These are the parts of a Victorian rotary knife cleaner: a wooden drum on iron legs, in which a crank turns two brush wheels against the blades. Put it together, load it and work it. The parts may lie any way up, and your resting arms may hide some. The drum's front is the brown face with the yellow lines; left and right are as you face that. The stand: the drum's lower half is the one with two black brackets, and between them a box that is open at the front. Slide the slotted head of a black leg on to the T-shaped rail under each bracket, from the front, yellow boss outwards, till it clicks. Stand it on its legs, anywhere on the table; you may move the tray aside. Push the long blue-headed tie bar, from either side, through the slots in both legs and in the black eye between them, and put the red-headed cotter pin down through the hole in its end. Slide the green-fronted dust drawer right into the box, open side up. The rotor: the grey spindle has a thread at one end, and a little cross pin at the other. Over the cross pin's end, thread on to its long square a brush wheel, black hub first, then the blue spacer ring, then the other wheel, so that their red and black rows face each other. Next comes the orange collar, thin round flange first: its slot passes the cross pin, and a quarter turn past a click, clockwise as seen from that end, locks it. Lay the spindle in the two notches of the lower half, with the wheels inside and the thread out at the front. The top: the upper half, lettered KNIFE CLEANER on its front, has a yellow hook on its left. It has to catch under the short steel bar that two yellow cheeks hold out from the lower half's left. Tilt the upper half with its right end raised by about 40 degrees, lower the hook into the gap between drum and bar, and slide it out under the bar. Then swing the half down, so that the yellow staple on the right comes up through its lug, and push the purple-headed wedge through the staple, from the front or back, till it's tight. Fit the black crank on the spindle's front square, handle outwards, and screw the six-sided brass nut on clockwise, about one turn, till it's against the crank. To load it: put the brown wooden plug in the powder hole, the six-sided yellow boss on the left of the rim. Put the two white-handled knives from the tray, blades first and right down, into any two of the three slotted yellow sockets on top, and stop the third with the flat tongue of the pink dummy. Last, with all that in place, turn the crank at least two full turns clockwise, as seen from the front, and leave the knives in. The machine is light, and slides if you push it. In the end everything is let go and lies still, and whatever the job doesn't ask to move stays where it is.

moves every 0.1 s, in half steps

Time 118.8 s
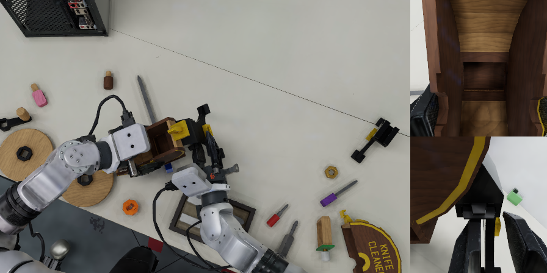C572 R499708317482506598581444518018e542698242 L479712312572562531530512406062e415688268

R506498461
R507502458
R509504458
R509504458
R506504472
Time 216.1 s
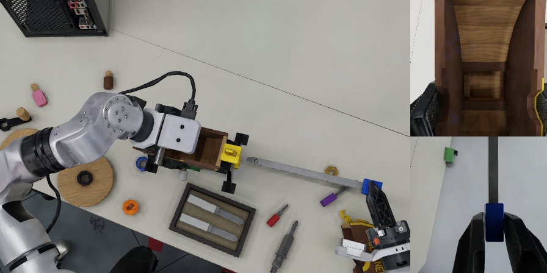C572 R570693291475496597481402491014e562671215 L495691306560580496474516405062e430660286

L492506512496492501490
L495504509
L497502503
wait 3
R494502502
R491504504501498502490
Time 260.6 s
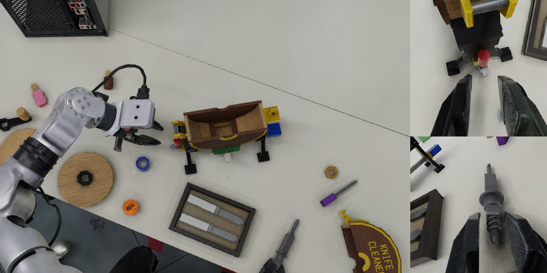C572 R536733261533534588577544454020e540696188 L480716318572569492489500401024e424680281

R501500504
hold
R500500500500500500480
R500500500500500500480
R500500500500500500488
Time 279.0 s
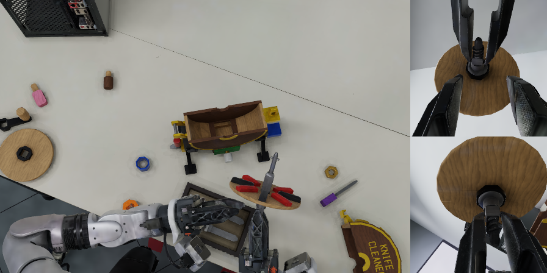C572 R522684279496457590521588543012e548699202 L516689279593463508532587537041e427702268

L487494505
L496492506
L497494508
L497494508
L497494508
L499496507
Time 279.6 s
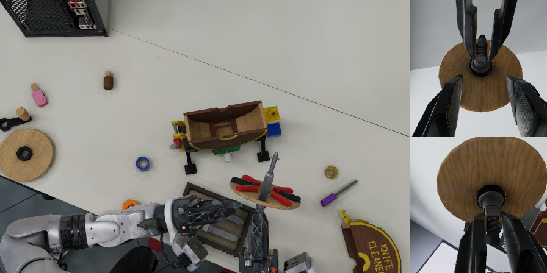C572 R522684279496457590521588543012e548699202 L515688279592462508533587537041e426702267

L498496505
hold
hold
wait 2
L460518503486498503500
L423536507474496506500
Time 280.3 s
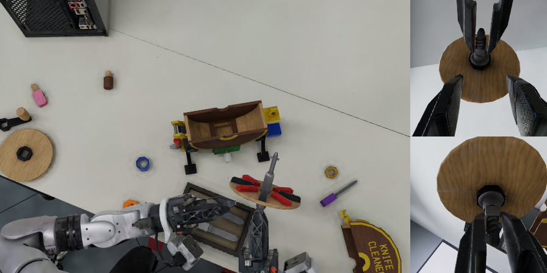C572 R522684279496457590521588543012e548699202 L510691281593464511530589535041e423699266

L416540517459492510500
L432528523448492510500
L443524529442490511506
L447526530438488512506
L449526529438488512505
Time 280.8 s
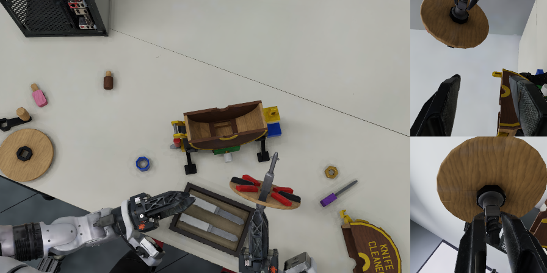C572 R522684279496457590521588543012e548699202 L495698286594483530518598500046e410686261

L451526528438488512500
L453526528438488512500
L455526529438486512500
L457526528436486513500
L457526528436486513500
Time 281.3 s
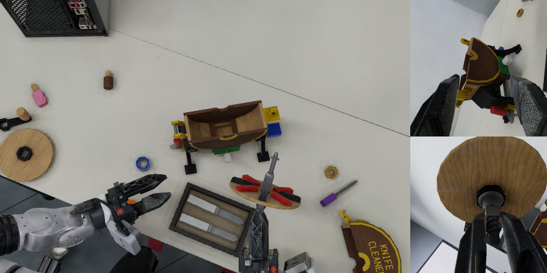C572 R522684279496457590521588543012e548699202 L484704292591510541509590457048e407670262

L455528527436486513500
L452530530438484512500
L451530533439484514500
L449530534439484514500
L447530534439484514500
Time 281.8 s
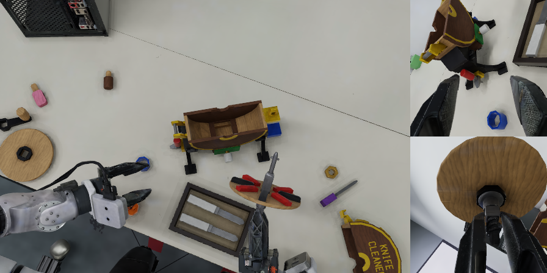C572 R522684279496457590521588543012e548699202 L475710297584539537506562422048e409659263

L445530535439482514500
L444530538441482515500
L443532540442482517500
L442534543442482517500
L442536543442482517500
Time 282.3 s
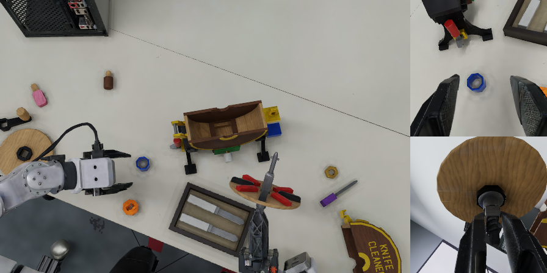C572 R522684279496457590521588543012e548699202 L465717302576562520509521403048e410659264

L454542540450484516500
L463548536458484515500
L480546525477488512500
L490542519491492510500
L494526511499496507500
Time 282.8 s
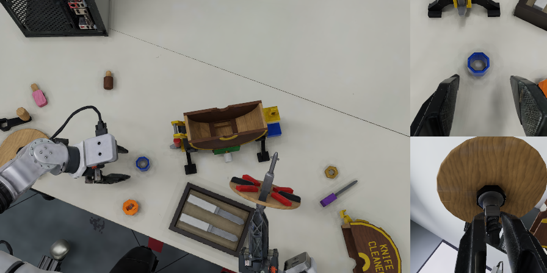C572 R522684279496457590521588543012e548699202 L463726306571569510514499401048e409671266

L489512511500496504500
L487502512
L489500511
L491500510
L491500510
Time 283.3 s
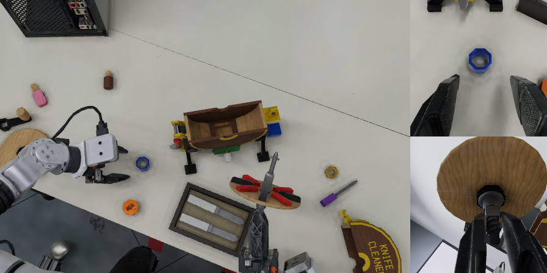C572 R522684279496457590521588543012e548699202 L462727307570570510515499401048e410672267

L495498509
L498498505
L499498503
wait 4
L512514504501502502500
L526528505
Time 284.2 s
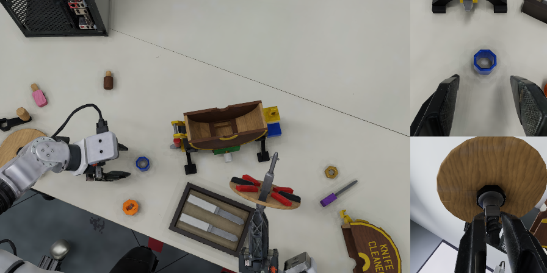C572 R522684279496457590521588543012e548699202 L464727308571570511515500401048e410673267

L527536504
L520536501
L515528500
L514524498
L511518500
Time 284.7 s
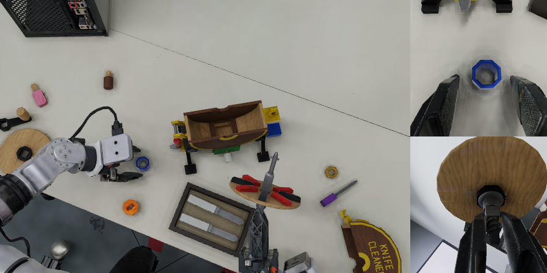C572 R522684279496457590521588543012e548699202 L468733309570570510515500401048e412680269

L511516500
L506510500
L503506497
L501504497500502500460
L503502497500502500460
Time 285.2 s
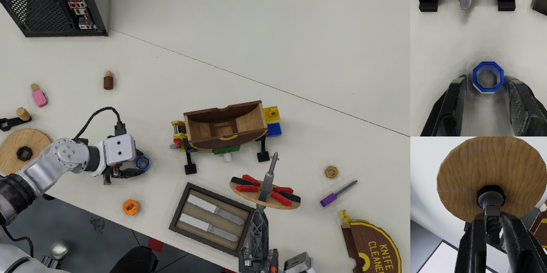C572 R522684279496457590521588543012e548699202 L469734310570571511515500401030e413681270

L503502497500502500467
L504502494500500500474
L504502494500500500474
L502502495500502500474
hold
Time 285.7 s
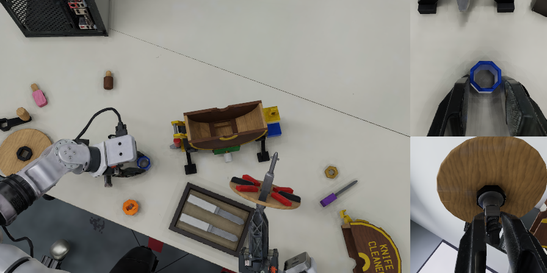C572 R522684279496457590521588543012e548699202 L470734309570571511515501401027e413681270

hold
hold
hold
R493504499503498486490
R487506499506494472490
R480508497510492461490
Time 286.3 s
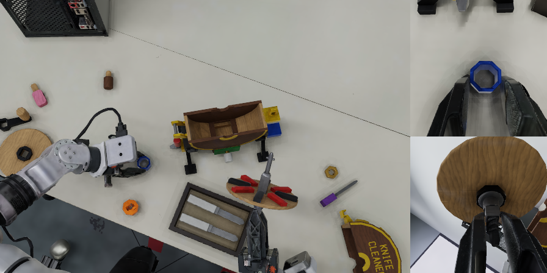C572 R521685279490455589529584545012e549698203 L470734309570570511514501401027e413681270

R480510497510492459490
R481512497510492459490
R484514498510492459490
R484518498510490459490 L505462496493500492490
R486520497510490459490 L512422493485500484490
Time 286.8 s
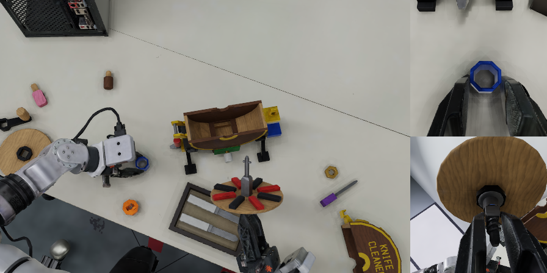C572 R517688279470455584548569554012e552695204 L469732309570571509515498401027e413680270

R488522496509490458490 L531404485475500469490
R490524496509490458490 L547412483468502457490
R491526495507490458490 L549426482464502452490
R494530496506490461490 L544432487464500452490
R499532496506490461490 L542436485464500452490
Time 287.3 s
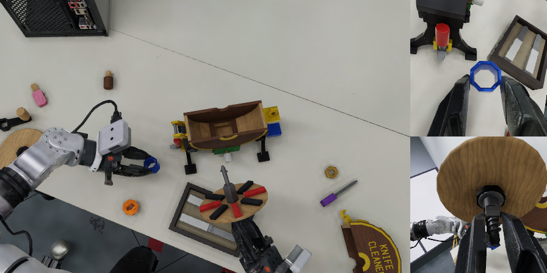C572 R514693277450462578561549563012e554692206 L476718304587548492509468406027e413679270

R500534496505492459490 L542438487464500452490
R505536496504492457490 L542438487464500452490
R507536495505490459490 L540440488464500454490
R513538495503490460490 L540440486466500453490
R517540495501492459490 L542438485465500451490
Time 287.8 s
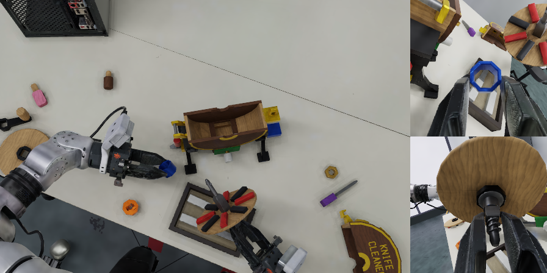C572 R513701275433478571566527570012e556689207 L485708300598514483495441419027e416685271

R520540496501492461490 L543438483464500452490
R521538498502492462490e504492499 L543442478462500453490
R522534500502494467490 L542452477469500461490
R524530501501496470490 L543460472476502467490
R519516503501500480490 L537476474489502478490
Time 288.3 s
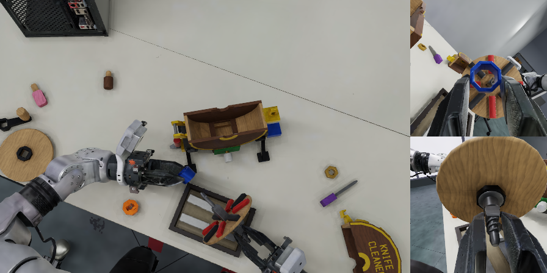C572 R515710273424496565564511576012e557687207 L494701295597483484477427436027e419693270

R517506504501504491490 L533486474497502486490
R514498507 L521490483501500493490
R514496507 L511490489
R514496507 L505488496
R514496507 L505488496
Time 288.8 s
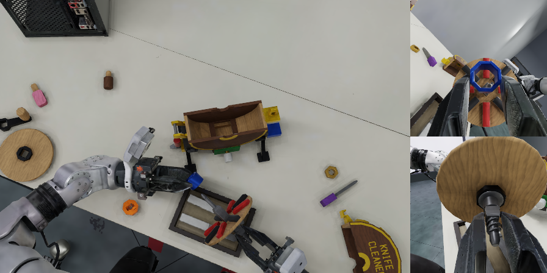C572 R516710273424498565564509576012e557686207 L496701293597481485476426437027e420695269

R511496506 L505488496
R506496504 L505488496
R506496504 L503490497
R503498503 L502492499
L502494499
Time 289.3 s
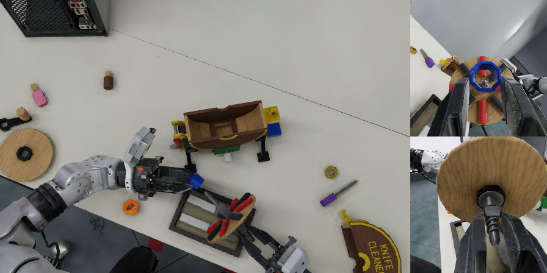C572 R517710274425498566566508575012e557686207 L497700292597480485474427436027e420695269

L501496502
hold
hold
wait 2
L503504497
L508506493501502502490
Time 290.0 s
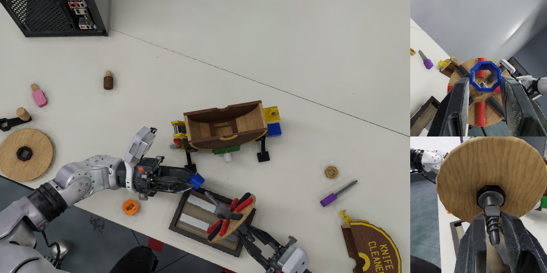C572 R517710274425498566566508575012e557686207 L497699292596478484473428436027e421695269

L511510489
L511512485502504506490
L506508489
L507508491
L509508490
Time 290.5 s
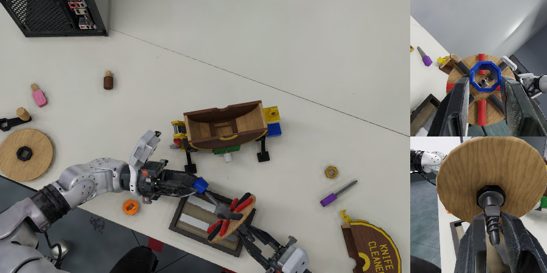C572 R517710274425498566566508575012e557686207 L499701290596480483474427437027e421696269

L511508489
L512508487
L512510487
L510508487
L510510487
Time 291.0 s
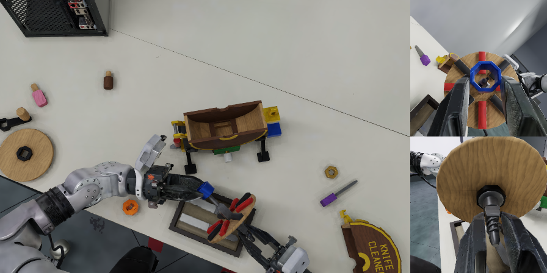C572 R517710274425498566566508575012e557686207 L502701288596480483473428436027e422698269

L511510485
L509510485
L509510485
L511510485
L511510485
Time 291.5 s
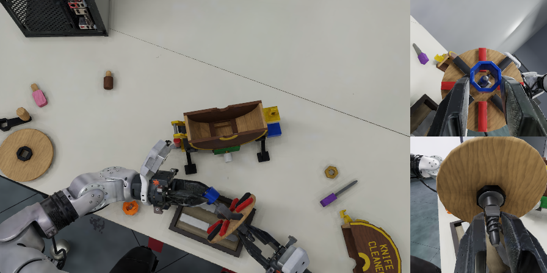C572 R517710274425498566566508575012e557686207 L504702286596480483474428436027e423699268

L509510485
L509510485
L509510485
L511510485
L511510485
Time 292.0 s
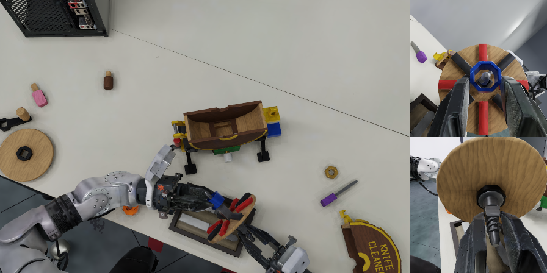C572 R517710274425498566566508575012e557686207 L506704284596480483474428436027e424700267

L511510485
L511510485
L512510482
L512508482
L511508485
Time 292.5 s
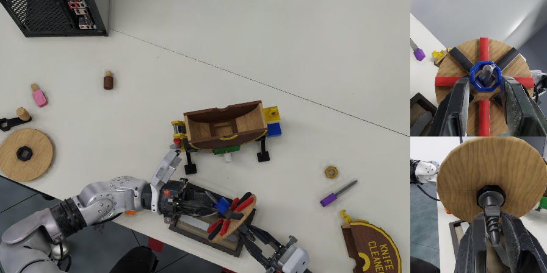C572 R517710274425497566566508575012e557686207 L508705282597480483474427436027e425702266

L510508483
L510508483
L507506486
L503504492
L501504493
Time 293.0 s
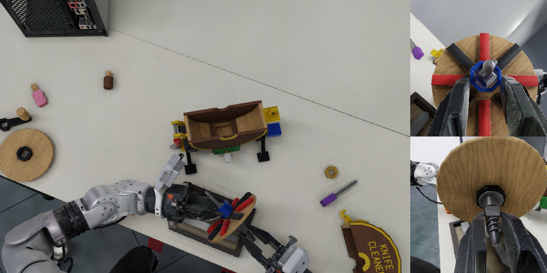C572 R517710274425498566566508575012e557686207 L510706281597480483474428436027e426703266

L501504493
L501504493
L501504493
L500502496
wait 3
L499502498500500500514
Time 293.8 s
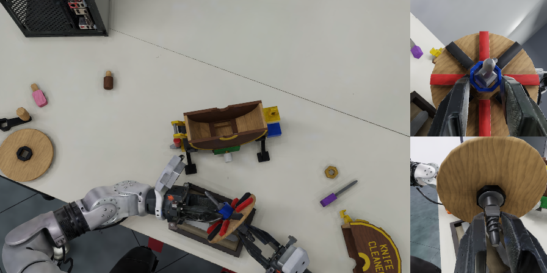C572 R517710274425498566566509575012e557686207 L510706280597481483474428436028e426703265

L499502498500500500511
L486504502500500500509
L472504505
L461506509
L458504515
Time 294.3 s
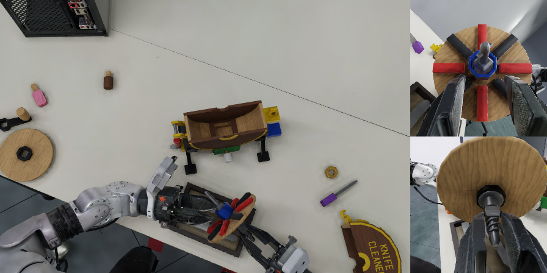C572 R517710274425498566566509575012e557686207 L506707280596481482474428436037e424702265

L458506515
L459508516
L473504513
L486502512
L493500509
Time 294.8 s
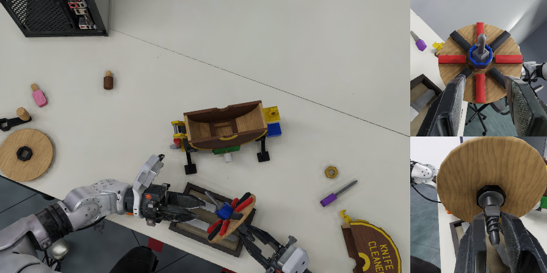C572 R517710274425498566566509575012e557686207 L500708281596480481473428436037e421700263

L495502509
L497500508
L497500508
L496502506
L498502505
hold
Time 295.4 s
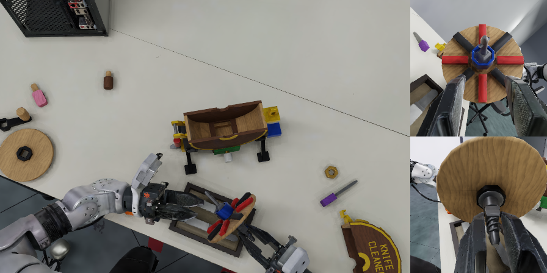C572 R517710274425498566566509575012e557686207 L499708282597481483474428436037e419699263

hold
hold
L452506509506486515500
L402514520514472529500
L376508524521466535507
L380496529523464532507
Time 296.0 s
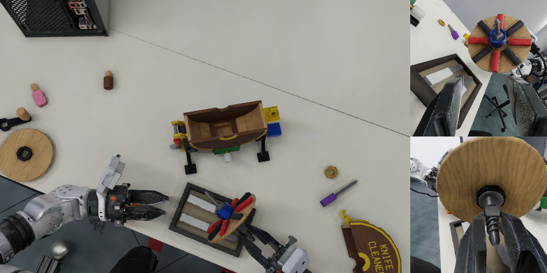C572 R517710274425498566566509575012e557686207 L481713284600502499500428430042e409687256

L380494533526462533508
L377494537529462534505
L376494541531462533506
L375494544531462535500
L370498548533460539500
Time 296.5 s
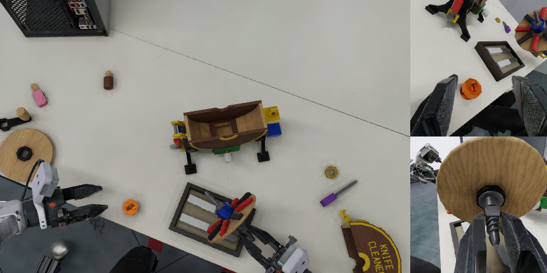C572 R517710274425498566566509575012e557686207 L451716289591530530541445428051e403667247

L368500547532460541500e495476450
L362504547530460542500e494494448
L355514537524460544500
L353522531521460546500
L352524527518460545500
